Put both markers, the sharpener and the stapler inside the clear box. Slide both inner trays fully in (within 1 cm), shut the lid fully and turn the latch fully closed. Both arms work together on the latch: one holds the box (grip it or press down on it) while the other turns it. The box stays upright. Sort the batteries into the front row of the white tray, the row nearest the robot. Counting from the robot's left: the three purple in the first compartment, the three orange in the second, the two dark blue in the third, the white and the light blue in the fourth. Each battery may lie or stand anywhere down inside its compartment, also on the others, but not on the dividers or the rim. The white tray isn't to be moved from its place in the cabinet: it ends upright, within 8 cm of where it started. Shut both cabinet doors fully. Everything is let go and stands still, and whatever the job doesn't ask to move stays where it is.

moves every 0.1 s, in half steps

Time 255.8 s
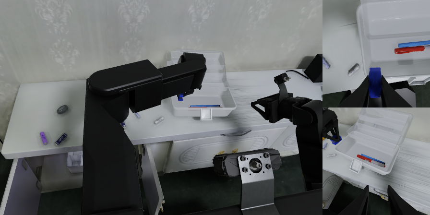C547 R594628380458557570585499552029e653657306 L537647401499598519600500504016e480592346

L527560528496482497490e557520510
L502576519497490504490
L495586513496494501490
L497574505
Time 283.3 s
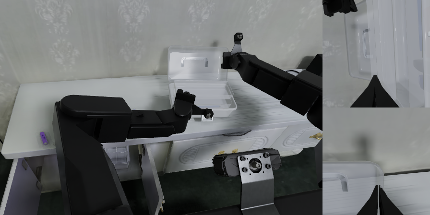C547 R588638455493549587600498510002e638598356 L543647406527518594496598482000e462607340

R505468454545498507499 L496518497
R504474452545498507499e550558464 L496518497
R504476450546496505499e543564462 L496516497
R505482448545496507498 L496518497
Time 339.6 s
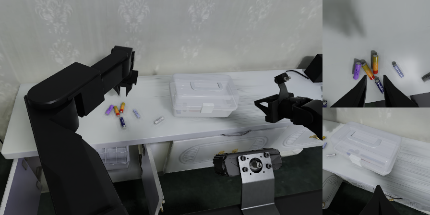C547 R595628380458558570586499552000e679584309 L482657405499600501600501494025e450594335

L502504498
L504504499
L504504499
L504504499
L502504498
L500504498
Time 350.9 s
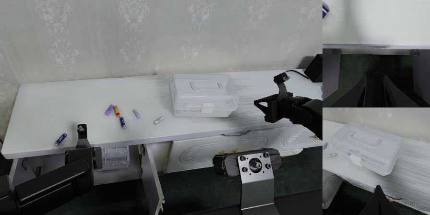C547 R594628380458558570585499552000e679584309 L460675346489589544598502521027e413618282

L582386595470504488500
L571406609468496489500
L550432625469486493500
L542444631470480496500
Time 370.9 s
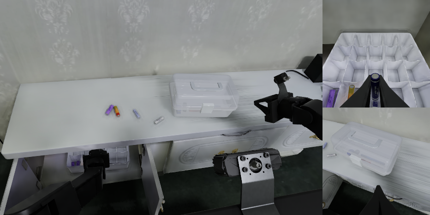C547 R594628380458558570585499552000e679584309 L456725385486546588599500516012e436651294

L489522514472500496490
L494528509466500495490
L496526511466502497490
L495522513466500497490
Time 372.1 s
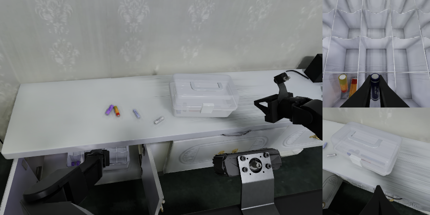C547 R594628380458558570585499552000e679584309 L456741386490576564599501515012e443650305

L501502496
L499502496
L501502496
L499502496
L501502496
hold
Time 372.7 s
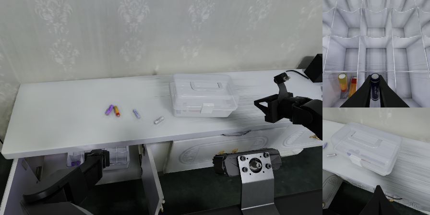C547 R594628380458558570585499552000e679584309 L456741386490576564599501515012e443650304

hold
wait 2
L498500500500500500514
L500500500498500500507
L498500500498498500506
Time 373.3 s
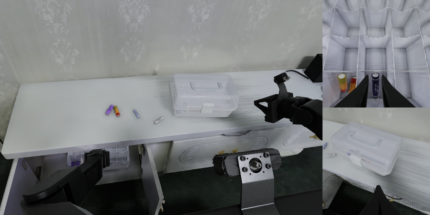C547 R594628380458558570585499552000e679584309 L456741386490576564599501515020e443650304

hold
hold
hold
hold
L499474504506500501500
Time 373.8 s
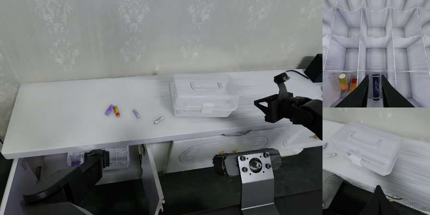C547 R594628380458558570585499552000e679584309 L455741386488576564599501516020e442650304

L501448506512500502500
L513436495516504499500
L513440478516502499500
L521468447511502498500
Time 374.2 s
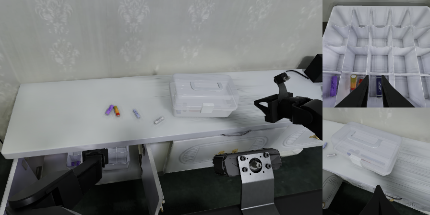C547 R594628380458558570585499552000e679584309 L454731384485569570598502518020e436648298

L533488427509504498500
L538498404511502498500
L538496387511500498500
L539490379509502498500e476522399
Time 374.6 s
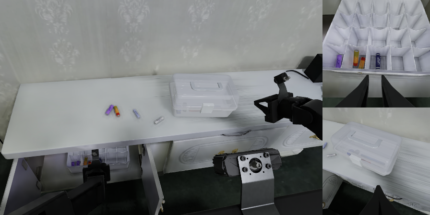C547 R594628380458558570585499552000e679584309 L458731366483564575598503520020e432651285

L540476386509502496500e478516399
L534446405506498493500
L528414424
L524378462499504494500
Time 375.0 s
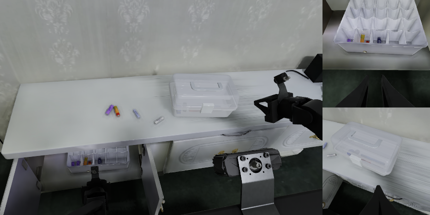C547 R594628380458558570585499552000e679584309 L461722347481564574597503523020e426650272

L524366481493504493500
L530348502491510492500
L533332517489512492500
L536330524483516492500e463410552
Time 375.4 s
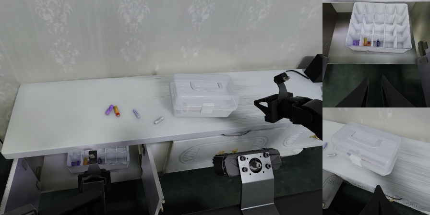C547 R594628380458558570585499552000e679584309 L464698345484575564598503520020e418636276

L548338524477522491500e473406564
L553348538471522490514
L553354550467520493514
L555372581471506494508
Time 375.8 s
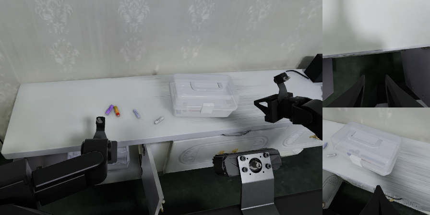C547 R594628380458558570585499552000e679584309 L472671351495591542599501510032e417617293

L567396602471494490500
L558432624473478492500
L541450637476464495500
L539464635474460497492
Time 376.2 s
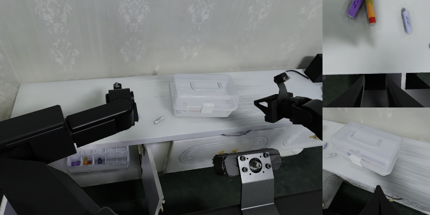C547 R594628380458558570585499552000e679584309 L486658372499598520597496525031e431606319

L536466632474460497492
L527466616480464498495
L516470601484466499500e591434566
L511488574486474499500e574446548
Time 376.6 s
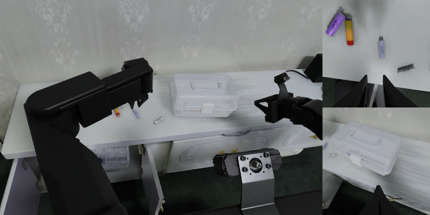C547 R594628380458558570586499552000e679584309 L495655391501600503589498545024e450598335

L500492571493478505500
L498516538494486501500
L494536519498492502500
L495526505e507500504
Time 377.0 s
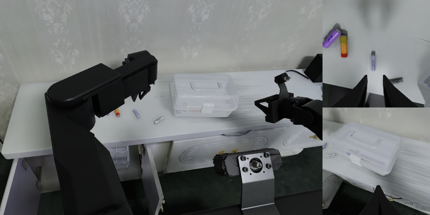C547 R595628380458558570586499552000e679584309 L496657398500600501586499552024e458596339

L496520497e502496500
L491498502
L495490505
L497490504
L497490504
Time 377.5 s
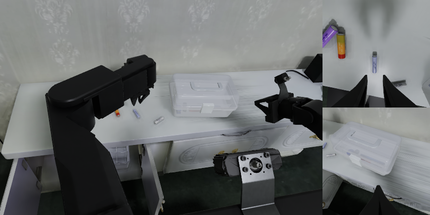C547 R595628380458558570586499552000e679584309 L495660398500600499585500552024e458597340

L497490504
L497492504
L498496502
hold
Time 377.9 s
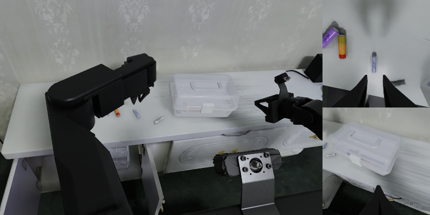C547 R595628380458558570586499552000e679584309 L495659398500600500585500552024e458596340

hold
L498524500
L498550500
L497560495
L500566490494500499500
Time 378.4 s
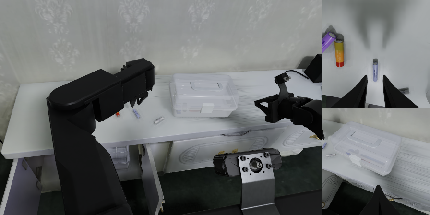C547 R595628380458558570586499552000e679584309 L494665399499600501586500551024e458600339

L503542495e508512502
L507524497e507500504
L500518498
L504516503
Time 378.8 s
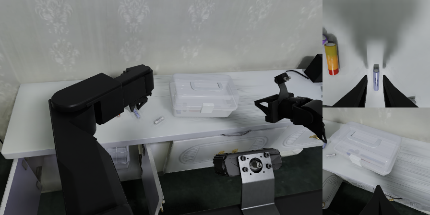C547 R595628380458558570586499552000e679584309 L494670398499600501586501551024e459602339

L504524499
L507530497
L507528493
L508522491
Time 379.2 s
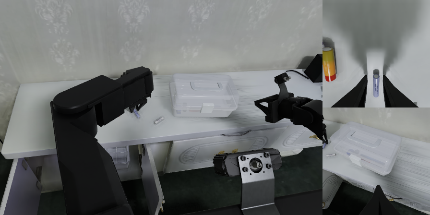C547 R595628380458558570586499552000e679584309 L494672399499600501586501551024e460603340

L507512495
L507510495
L507510495
L507510495
L505510495
L503506496
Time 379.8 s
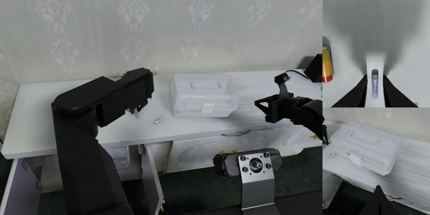C547 R595628380458558570586499552000e679584309 L494673399499600500586500551024e460604340

hold
hold
L500502498498500500476
L500502500498500500476
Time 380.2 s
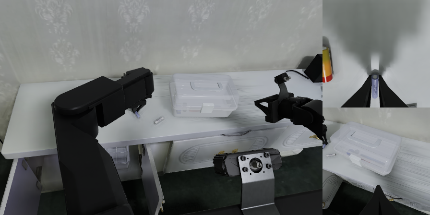C547 R595628380458558570586499552000e679584309 L495673399500600500586500551010e460604340

L500502500500500500489
L500502498500500500492
L500502498500500500492
L500502498500500500492
L501476496
L499450494
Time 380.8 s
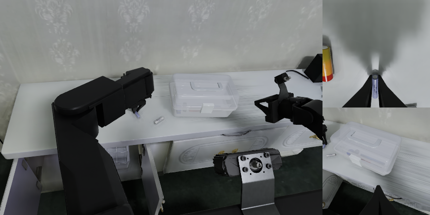C547 R595628380458558570586499552000e679584309 L495673398500600499585501552009e459604339

L495436485508510502492
L488426477518518504492
L481446455524526503492
L486468440526530503492
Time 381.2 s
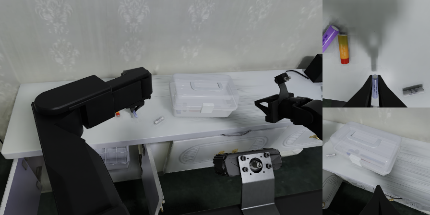C547 R595628380458558570586499552000e679584309 L492665392497599510591499542009e450601334

L492480417528538502492
L494494399530544504492
L491494384530548504492
L491488384532548504492
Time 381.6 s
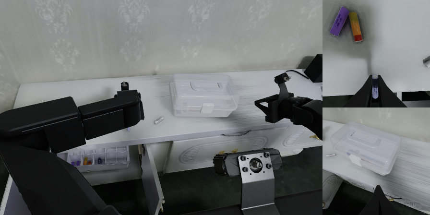C547 R595628380458558570586499552000e679584309 L488664376498594533599496516009e433605321

L491494386532544504492
L491506386532542504492
L484534397534526505492
L476556405538510504492
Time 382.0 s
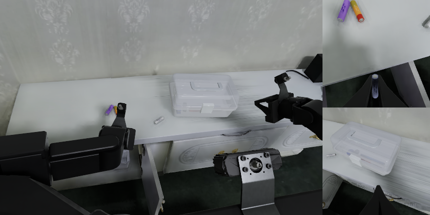C547 R595628380458558570586499552000e679584309 L484667360503580560600501494009e421611304

L479588424535494501492
L477604444531482498492
L477620473535476499492e524644413
L469632494538472502492e540648402
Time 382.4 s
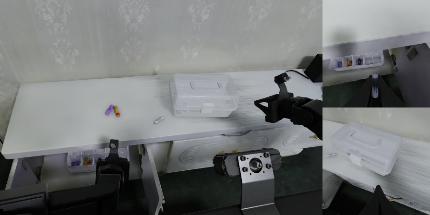C547 R594628380458558570586499552000e679584309 L481687351496558581600500505009e422635288

L473648505530474502492
L472644519527478508492
L463622550525482509492
L460610565519484508492e565566491
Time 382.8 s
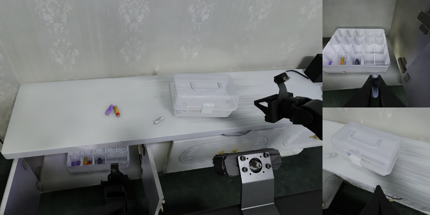C547 R594628380458558570585499552000e679584309 L480713355488540591599498514009e433656277

L450578592511488508492e550538523
L449552610503494507492
L448514624501498506492
L441484637503496507492
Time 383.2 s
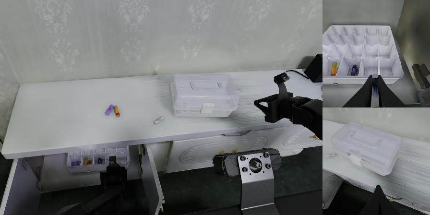C547 R594628380458558570585499552000e679584309 L475725372487540591599499515009e441661284

L456480615501498504492
L467490591497500504492
L474500558488498500492
L476504538482498500492e502484529
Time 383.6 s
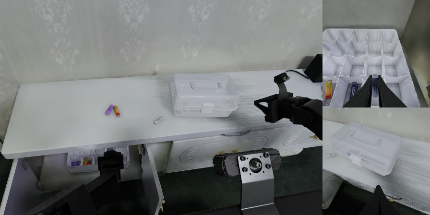C547 R594628380458558570585499552000e679584309 L470727385487548587599500515009e443658294

L487508524474500499492e501484525
L489512522468498495492
L490506529470498496492
L487502532472500498492
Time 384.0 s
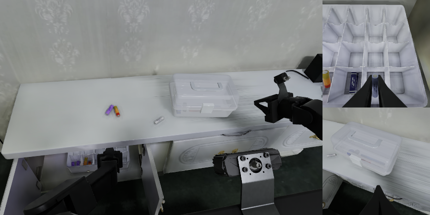C547 R594628380458558570585499552000e679584309 L470734385489569572599500515009e444656299

L491512525478500498492
L492516521484498499492
L495518515490498500492
L496510518
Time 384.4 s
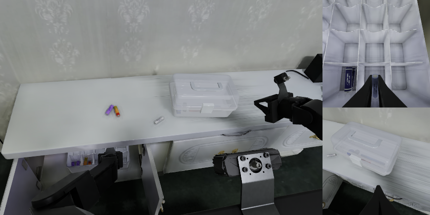C547 R594628380458558570585499552000e679584309 L470740385491577563599500515009e447655303

L494502517
L495502513
L496498511
L496492511
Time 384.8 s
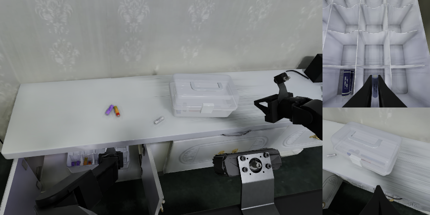C547 R594628380458558570585499552000e679584309 L470741386490576564599500515009e448655304

L494492511
L494492511
L490492508
L492492509
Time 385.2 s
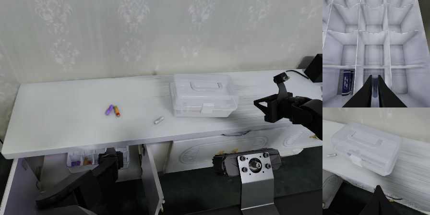C547 R594628380458558570585499552000e679584309 L470741386490576564599500515009e448655304

L492492509
L494492509
L495494505
L495494505
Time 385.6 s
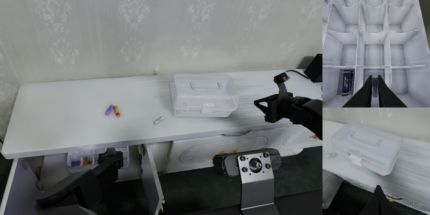C547 R594628380458558570585499552000e679584309 L470741386490577564599500515009e449655304

L497494505
L497494505
L499494506
L501494504
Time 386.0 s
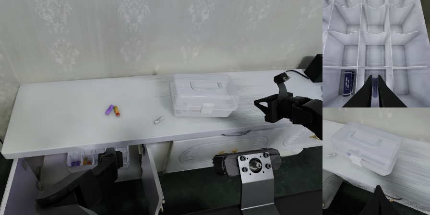C547 R594628380458558570585499552000e679584309 L470741386490577564599501515009e449655304

L501496504
L502496502
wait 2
L502498500500500500514
L502498500500500500507
L502498500500500500505
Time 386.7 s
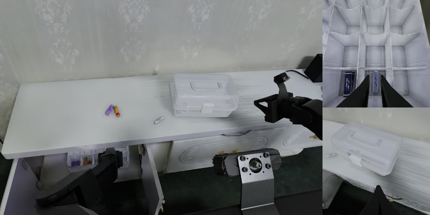C547 R594628380458558570585499552000e679584309 L470741386490576564599501515017e448655304

hold
hold
hold
hold
L502474502506500501500
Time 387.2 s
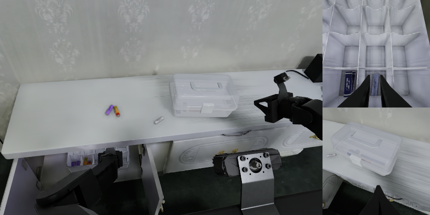C547 R594628380458558570585499552000e679584309 L469741386488576564599501516016e448655304

L501448506512500502500
L512438490516504499500
L506444473516502501500
L512472441512500500500
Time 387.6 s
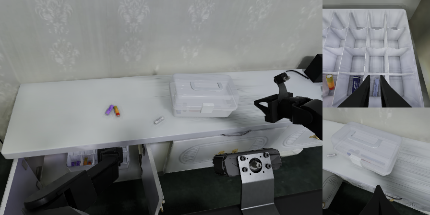C547 R594628380458558570585499552000e679584309 L469729386486568572598502517016e443654300

L528502412507500497500
L537516381507500497500
L533508372511500498500e485540395
L531492372507500497500e479530394
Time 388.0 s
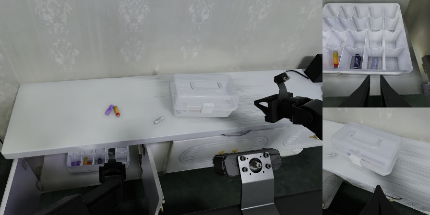C547 R594628380458558570585499552000e679584309 L474730366484563576598502519016e439658286

L530478373505498497500
L528430412503504496500
L524402435497508493500
L519372465495514495500
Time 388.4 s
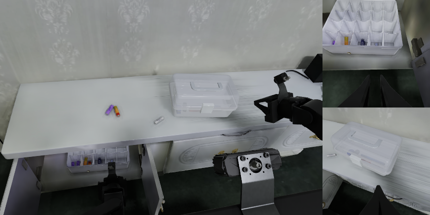C547 R594628380458558570585499552000e679584309 L477719349484565574598502519016e432656276

L518360483491514494500
L517338506489518494500e444416542
L519338506483520494500e449404551
L518342512472522496508
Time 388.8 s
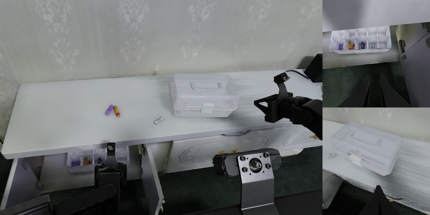C547 R594628380458558570585499552000e679584309 L478692348493578562600502508017e423639284

L520344522468526497508
L509348553466518497505
L500368567462508496500
L492398609468488497500e525418587
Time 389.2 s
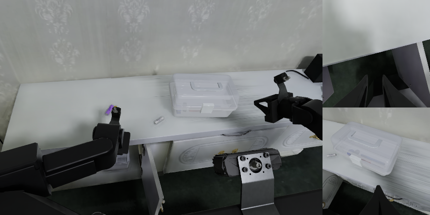C547 R594628380458558570585499552000e679584309 L481665356502594535600499498023e420615301

L485424640472470496500
L484454646468462495500
L472460647472456498500
L469468628476460499500e570430584
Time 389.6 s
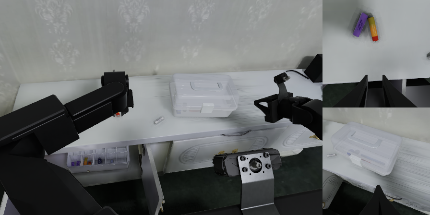C547 R594628380458558570585499552000e679584309 L481655381501599513598496520023e432605319

L474478605478466499500e569430571
L468492583485472505500
L476506567485476501500
L483534535488484500500
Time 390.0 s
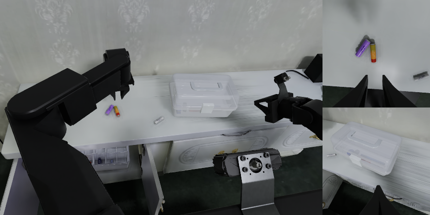C547 R594628380458558570586499552000e679584309 L478653396500600502594499534023e442596330

L486546518494490501500e523498517
L491536502e509496506
L486518499498498508500
L495498505
